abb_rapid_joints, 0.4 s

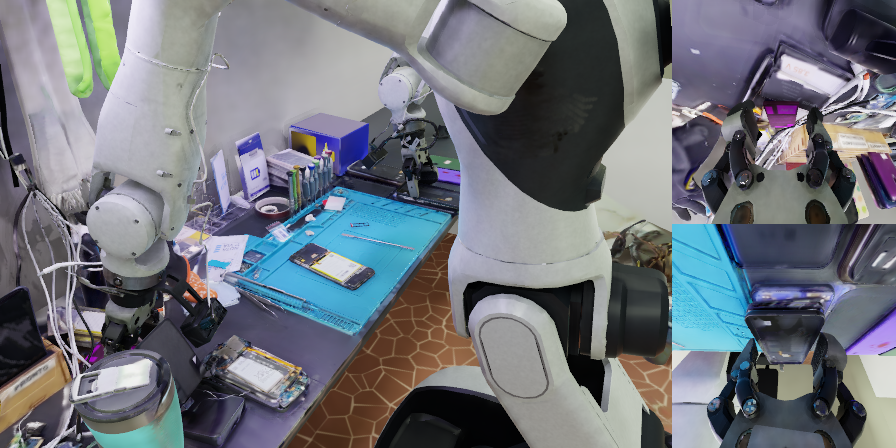R joints -146 50 111 -116 58 33 31, 231 -257 28, -26 1 -97, 1 -100 -1, 79. L joints 146 60 -79 -93 102 3 4, 396 475 29, 23 10 -97, -35 94 1, 66. Camera -136 791 549, 44 -75 -49, -87 -50 0
T_ROB_R: MoveAbsJ [-145.6,50.4,110.6,-116.4,58.1,33.4,31.4], vmax, fine, tool0;
T_ROB_R: g_MoveTo 78.9;
T_ROB_L: MoveAbsJ [145.6,60.1,-79.5,-93.1,101.7,2.8,4.1], vmax, fine, tool0;
T_ROB_L: g_MoveTo 66.1;

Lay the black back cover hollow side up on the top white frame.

T_ROB_R: g_MoveTo 64.9;
T_ROB_L: MoveAbsJ [146.8,60.0,-80.1,-92.1,101.4,2.8,3.9], vmax, fine, tool0;
T_ROB_L: g_MoveTo 65.7;
